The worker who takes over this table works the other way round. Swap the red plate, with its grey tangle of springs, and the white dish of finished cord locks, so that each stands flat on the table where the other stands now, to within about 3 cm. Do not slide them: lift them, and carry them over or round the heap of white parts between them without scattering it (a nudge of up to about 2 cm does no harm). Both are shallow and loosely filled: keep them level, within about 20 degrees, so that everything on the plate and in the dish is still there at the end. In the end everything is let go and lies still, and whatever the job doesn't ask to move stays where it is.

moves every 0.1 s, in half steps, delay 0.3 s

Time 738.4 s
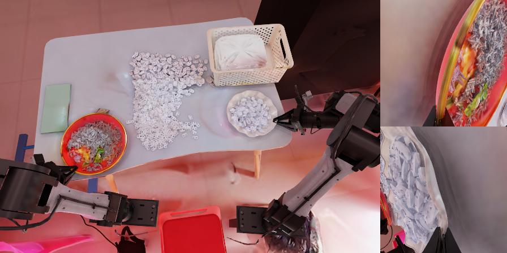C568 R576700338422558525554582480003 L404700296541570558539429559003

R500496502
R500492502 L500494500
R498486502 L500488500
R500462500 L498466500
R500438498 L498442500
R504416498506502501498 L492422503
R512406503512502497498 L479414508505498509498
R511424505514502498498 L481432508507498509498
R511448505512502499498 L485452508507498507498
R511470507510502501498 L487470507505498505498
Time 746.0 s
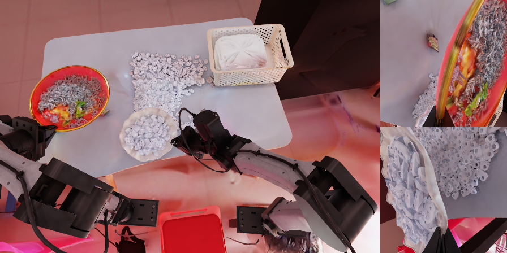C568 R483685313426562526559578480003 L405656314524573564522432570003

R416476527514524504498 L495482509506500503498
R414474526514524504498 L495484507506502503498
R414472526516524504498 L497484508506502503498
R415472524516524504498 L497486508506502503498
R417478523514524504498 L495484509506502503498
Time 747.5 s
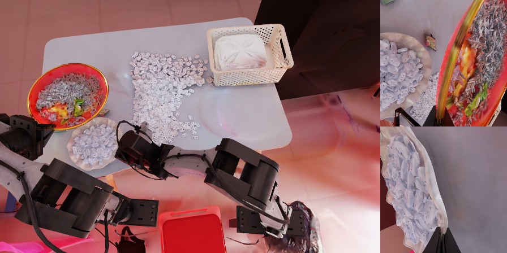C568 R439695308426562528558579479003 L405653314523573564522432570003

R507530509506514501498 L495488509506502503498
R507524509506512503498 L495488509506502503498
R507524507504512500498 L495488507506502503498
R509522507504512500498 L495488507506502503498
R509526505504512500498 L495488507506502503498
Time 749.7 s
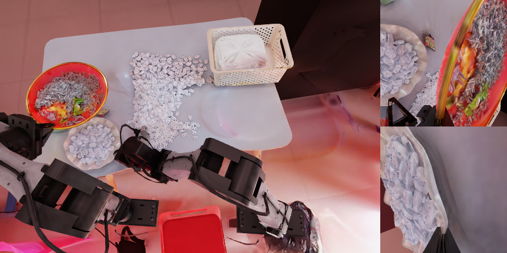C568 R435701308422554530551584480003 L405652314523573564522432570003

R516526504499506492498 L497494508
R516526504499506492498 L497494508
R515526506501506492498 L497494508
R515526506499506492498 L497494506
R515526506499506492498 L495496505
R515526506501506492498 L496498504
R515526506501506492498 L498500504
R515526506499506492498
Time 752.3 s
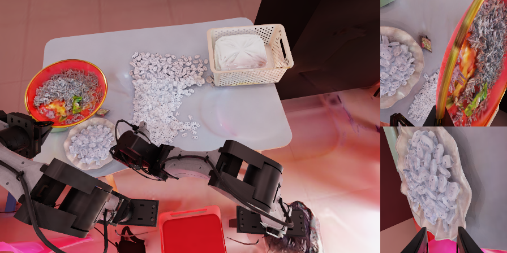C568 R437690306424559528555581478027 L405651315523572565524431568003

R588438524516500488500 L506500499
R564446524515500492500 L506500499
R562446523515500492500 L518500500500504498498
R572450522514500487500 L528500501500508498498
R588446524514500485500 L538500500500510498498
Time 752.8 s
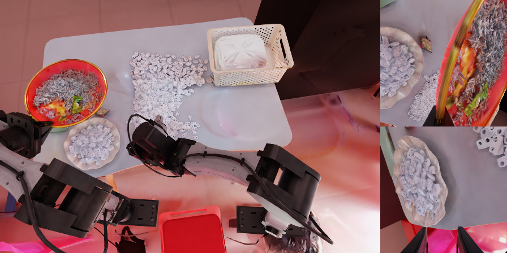C568 R453683307431567528563574478027 L405651315523572565524431568003

R563446526517500494500 L534502498500508498498
R564448522517500494500 L549502496498512498498
R577456517514498487500 L565504495498516498498
R592452521514500484500 L579506495498520498498
R566452524515500492500 L563506493498514498498
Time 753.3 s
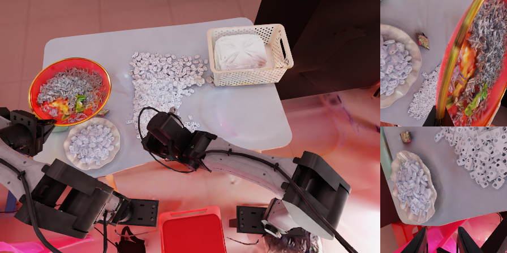C568 R466676309437572529569569480027 L407651316525572565527430567003

R562452521517498492500 L563506491498514498498
R574456519514498485500 L571510492496518496498
R588446520516498484500 L586510492496522496498
R562444523517498492500 L565508492496516496498
R555436527519498494500 L564510489496514496498
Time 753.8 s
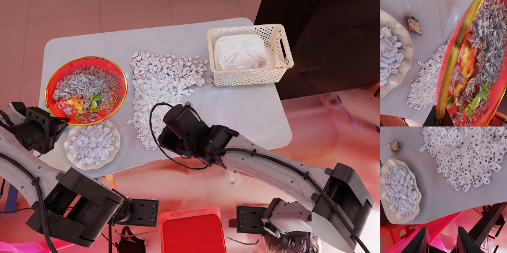C568 R481672310445578529577561482027 L418650317532572562535430562003

R565436526517498490500 L570514490495516495498
R579430527519498488500 L584514490495518495498
R555432527521496494500 L562512489495512495498
R558434525521496494500 L559516491495510495498
R568438522519496490500 L563524491493512495498
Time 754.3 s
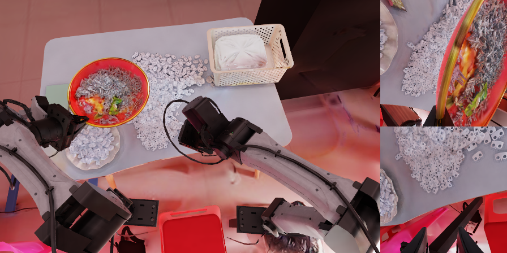C568 R496668311455584529584551481027 L431650318540572557545430556003

R584434524520496486500 L578526491493516495498
R560436525521496490500 L556522488493508495498
R560438523521494490500 L556528488490508497498
R572442520518494486500 L561536491490510497498
R586438522518496484500 L576540489488514497498
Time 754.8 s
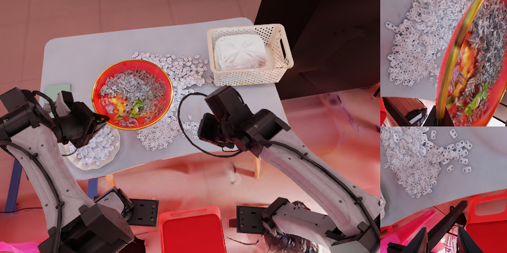C568 R510662313462587531588545483027 L444651319548571552552429548003

R560442521521494490500 L550534486488506499498
R560442517521494488500 L550536488488504499498
R573444515518494484500 L557542493490506503498
R583440518518496484500 L570548490488510501498
R583438518520494482500 L570550488486506502498
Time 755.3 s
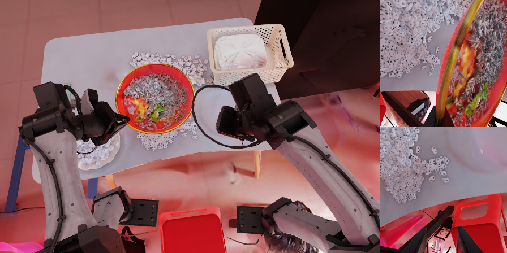C568 R522656315468589533591538485027 L457654320555570546557428540003

R583440514518492482500 L568550490486502502498
R583442514518492480500 L568550490485500504498
R579444513518492480500 L566550490485494504498
R577446511516492480500 L563552491487488507498
R577450511516492480500 L561552493487484509498
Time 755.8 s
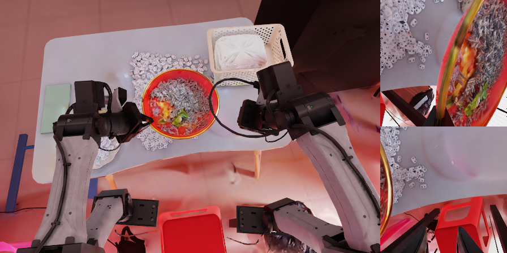C568 R537650316477591534595529485027 L474659321562569537562428530003

R557460509514492484500 L531544496489480509498
R554464506512492483500 L528544501489478509498
R560464507510494483500 L538550506493478511498
R570460508510496481500 L554554506493480511498
R552466506510494483500 L530550505491478511498
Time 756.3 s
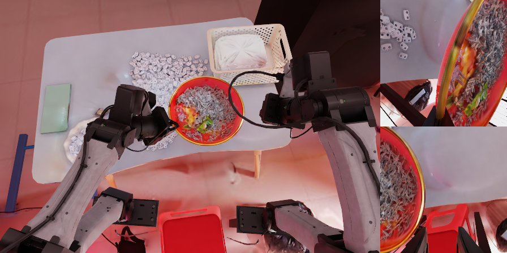C568 R550644318484591538597522489027 L491664319564569533563428528003

R550468504508494483500 L525550513493474511498
R554466502508496483500 L534548518499476512498
R564462505508496481500 L550550518499478512498
R550468502508496483500 L526546515497478512498
R546470501508496483500 L526540521501476512498
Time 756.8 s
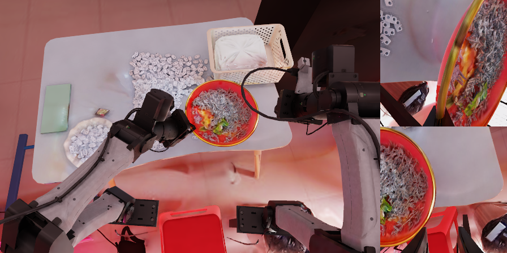C568 R559640319489591539598516490027 L504669320564570532563428530003

R548470500508496483500 L537530530505478509498
R556466501508498483500 L555530533505480509498
R544472499506498485500 L535518532505480509498
R542472499506496485500 L538506539509480505498
R547470497506498485500 L549502546514480504498
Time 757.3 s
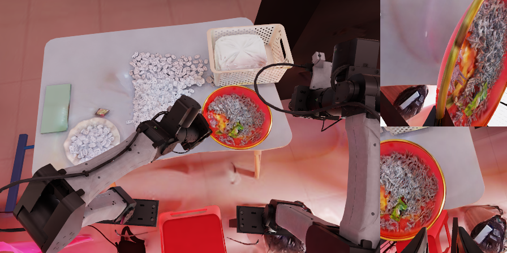C568 R568637321494591541599510491027 L517677319562573530565431533003

R547470497506498485500 L551504546512480503498
R539472496506498487500 L541526543510482503498
R531476496506498487500 L531544546510480501498
R525478495505498489500 L515560546510482503498
R523478495505500491500 L499564540507484505498
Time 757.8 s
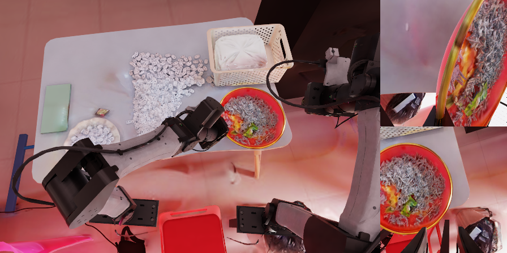C568 R575634321499591542599506491027 L530682322561573530565432534003

R521480494505500491500 L486556533507484505498
R519480494503500490500 L477554527504486504498
R517482494503500492500 L471554523501486506498
R517482494503502492500 L469550523501488508498
R517482494505502493500 L472542519501488506498
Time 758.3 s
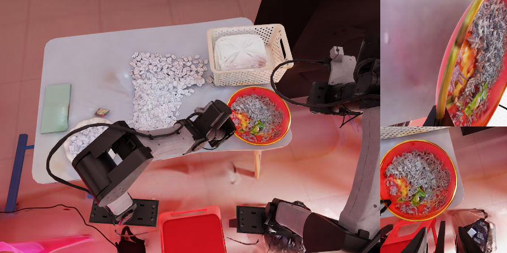C568 R577633322500591543600503493027 L537691327564570532562428533003

R515480494505502493500 L472536517503490506498
R515480494505502493500 L472534515503490506498
R515480494505502493500 L472530515503490508498
R515482494505502493500 L472530515503492508498
R515482494505502493500 L474530517503492506498
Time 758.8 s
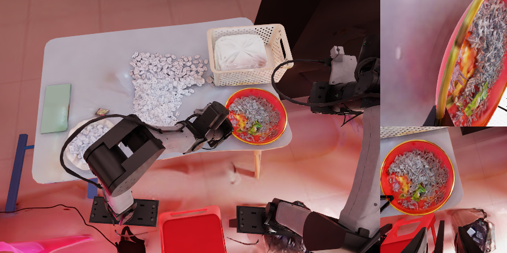C568 R578633322500591542600503493027 L537697329564569532561428534003

R515482494505500493500 L474526515503490506498
R515482494505500493500 L473522511503490506498
R515482494505502493500 L475518509503490508498
R513482493505502493500 L475516511503490508498
R513482493505502493500 L475516511505490509498
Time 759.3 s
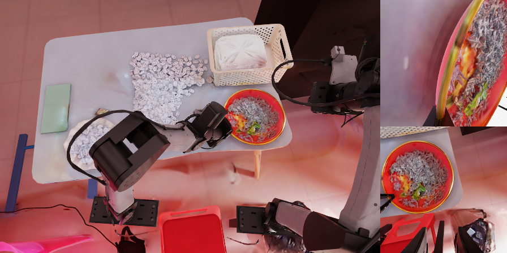C568 R578633322500591542600503493027 L537700330565569531561428534003

R513482493505502493500 L475514511505490509498
R513482493505502493500 L474514513505490509498
R513482493505502493500 L474514513505490509498
R513482493505502493500 L474514513505488509498
R509486493503502494500 L474514513503488508498
R505490495 L474514513503488508498
R505492495 L474514513503488508498
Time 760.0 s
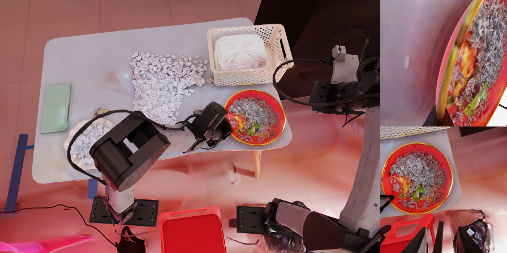C568 R578633322501590543600502493027 L537700330565569531561428534003

R505494495 L474514513503488506498
R505496495 L474514513503488508498
R505496495 L475514511503490508498
R503496494 L477514509503490506498
R503496494 L477514509505490507498
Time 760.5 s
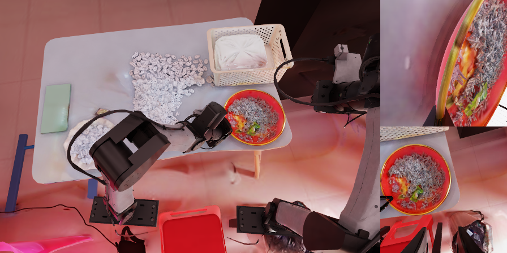C568 R579632322502590544600501493027 L537700330565569531561428534003

R502496496 L477514509503490506498
R502496496 L479512512505490507498
R502496496 L481510512505490507498
R502496496 L481510512505490507498
R502496496 L481510512505490507498
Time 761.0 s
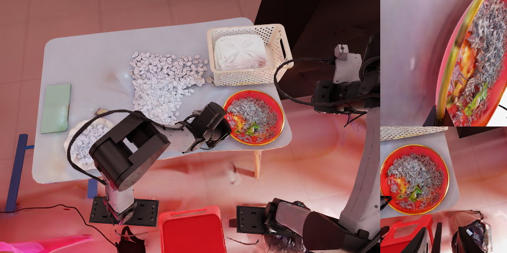C568 R579632322502590544600501493027 L536701330565570531561428534003

R500496496 L481510512505490507498
R500496496 L481510512505490507498
R500496498 L483508510503492506498
L485508508501492506498
L487512507502494504498
L487516507502494504498
L487516505502494504498
L488516503499494506498
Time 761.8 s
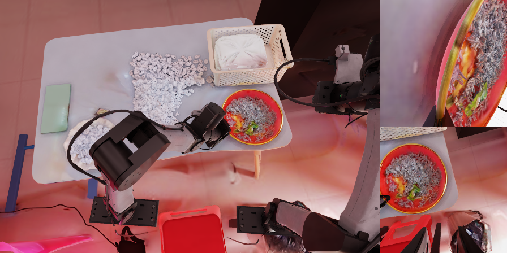C568 R579631321503590544600500492027 L535701330564570532561428534003

L488516503499496506498
L488514503499496506498
L488514503499496506498
L488514503499496506498
L488516503499496506498
L488514503499496506498
L488514503499496506498
L488514503499496506498
L488514503499496506498
L488514503499496506498
L490514503499496506498
L490514503499496506498
L490514503499496506498
L490514503499496506498
L490512503499496506498
L490512503500496504498
L490512503500496504498
L490512503499496506498
L490512503499496506498
L490512503500496504498
L490512503500496504498
L490512503499496506498
L490512503499496506498
L505490507500498502521
L519468510500500500521
L535444514500502496514
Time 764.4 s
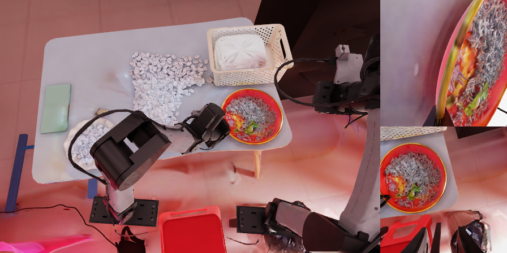C568 R579631321503590544600500492027 L535702331564569533560428534003

L549424516503504490500
L540420507503506488500
L530422498504506486500
L523414493504506484500
L521402492506506483500
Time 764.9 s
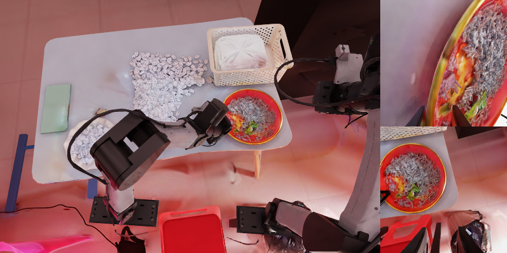C568 R579631321503590544600500492027 L535701333558574534564433538023

L513394493508508485500
L507390493508510485500
L484396496511512493500
L464402498512514499500
L464408500514516500500
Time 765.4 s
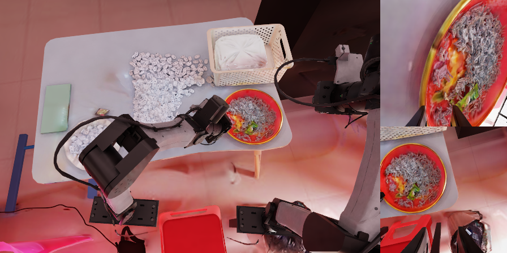C568 R579631321503590544600500492027 L533694332556575533565434538023

L462408502516520500500
L458410499516520502500
L454410499516522504500
L480418500514520498500
L480418502516520498500
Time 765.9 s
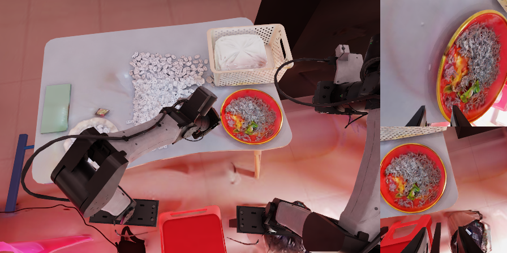C568 R579631321503590544600500492027 L519685332549581533573441536023

L468420496514520502500
L452414496516520504500
L478418501517518496500
L478420501516520498500
L466426498514520504500
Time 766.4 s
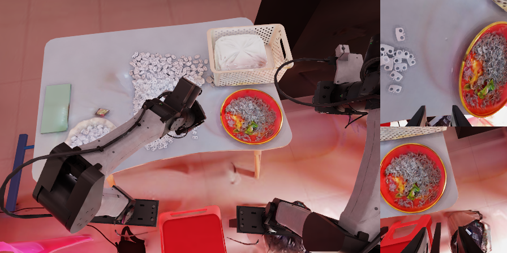C568 R579631321503590544600500492027 L506679331540586532581450531023

L450420498515520506500
L473424503518518498500
L471424503518520500500
L462428500516520504500
L452424500517518506500
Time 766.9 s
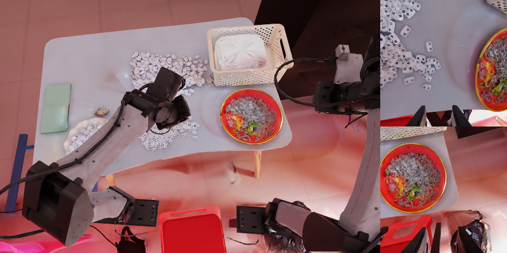C568 R579631321503590544600500492027 L493671331534588533587458524023

L471428503520518502500
L478434501518518502500
L478440499516516502500
L478442499514514500500
L486442500516514498500
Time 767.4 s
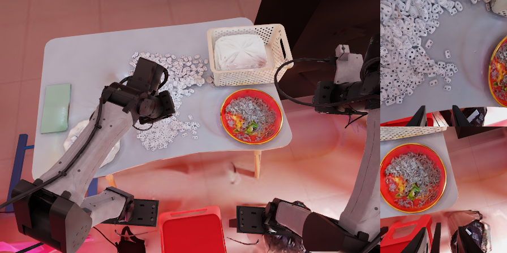C568 R579631321503590544600500492027 L482665331527590534592465518023

L492446501514512498500
L496450500515512496500
L498452500513510495500
L504454498513508493500
L506454499513508493500
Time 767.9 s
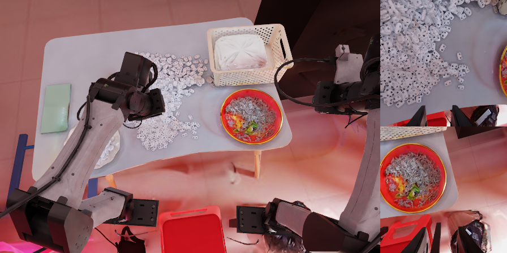C568 R579631321503590544600500492027 L475661332523591534595471513023

L504454496513508493500
L500452498513508493500
L506454499513508491500
L512458499511506491500
L516460498511506489500
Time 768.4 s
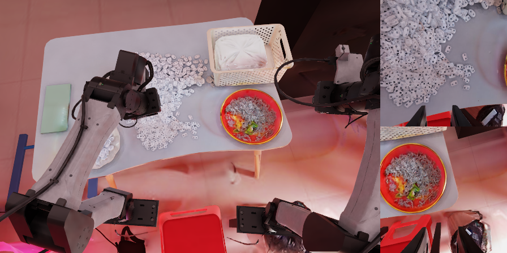C568 R579631321503590544600500492027 L472660332521591535596474511023

L516460498509506489500
L516462498509506489500
L518462498509506489500
L518464498509506489500
L518464498509506489500
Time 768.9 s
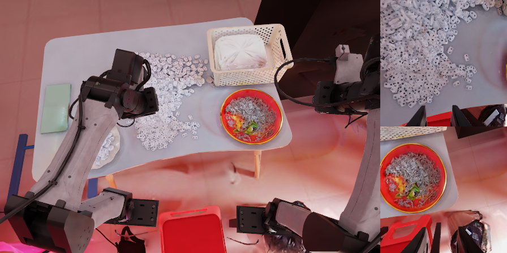C568 R579631321503590544600500492027 L471659332521591535596474510023

L519464496509506489500
L519464496509506489500
L518464498509504489500
L518464498509504489500
L518464498509504489500
L518464498509504489500
L519464496509504489500
L517468496507504489500
L515480496505504491500
L515488496501504492500
L515490496501504492500
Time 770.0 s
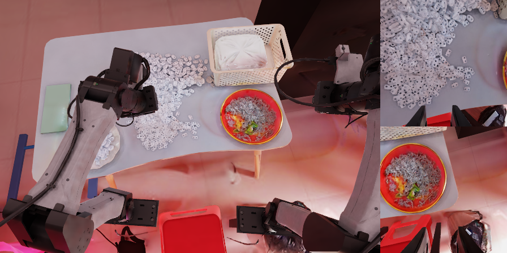C568 R579631321503590544600500492027 L471656332521590538596474509023

L515490496501504492500
L515490496501504492500
L515490496501504492500
L515490496501504492500
L513490495501504494500
L508492497
L504494498
L502496498
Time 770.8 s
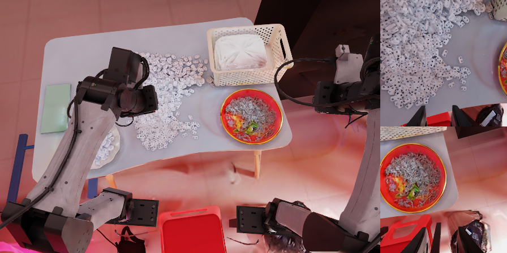C568 R579631321503590544600500492027 L472655332523589538596472508023

hold
hold
hold
hold
hold
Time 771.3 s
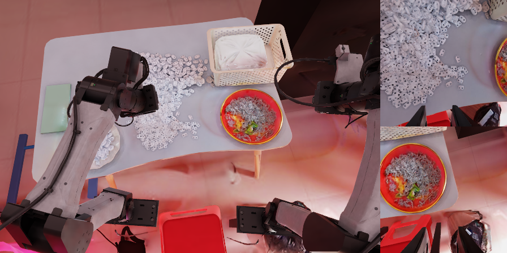C568 R579631321503590544600500492027 L472655332525589538595470508023

hold
hold
hold
hold
hold
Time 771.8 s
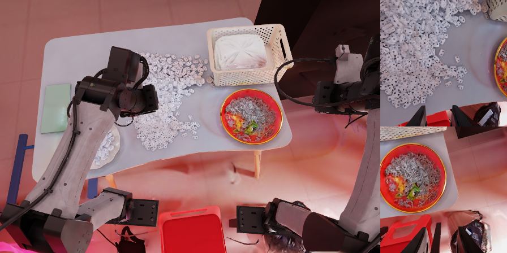C568 R579631321503590544600500492027 L472654332525589538595470507023

hold
hold
hold
hold
hold
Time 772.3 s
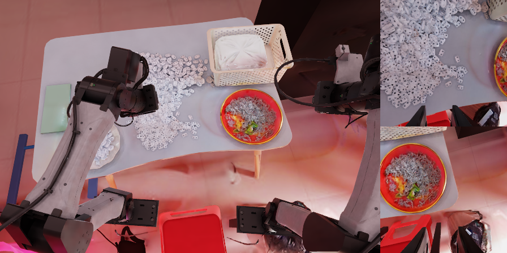C568 R579631321503590544600500492027 L472654332525589538595470507023

done
